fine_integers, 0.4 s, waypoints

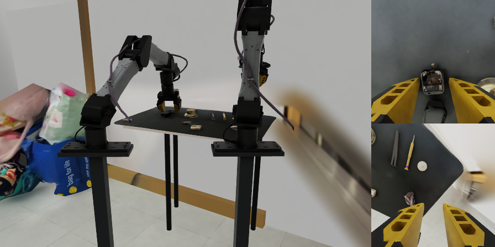R 323 -321 162, 22 -7 -97, 23 -97 12, 34. L 504 32 16, 21 -7 -98, -21 -98 2, 52. Camera -806 -43 312, 96 0 -27, 0 -100 0
32314,-32137,16151,30064,3752,3298,3355,50385,3160,1600,30596,-3244,3327,5240

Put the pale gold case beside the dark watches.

32318,-32138,16151,30065,3749,3305,3404,50457,2858,5099,30305,-3773,4015,5334
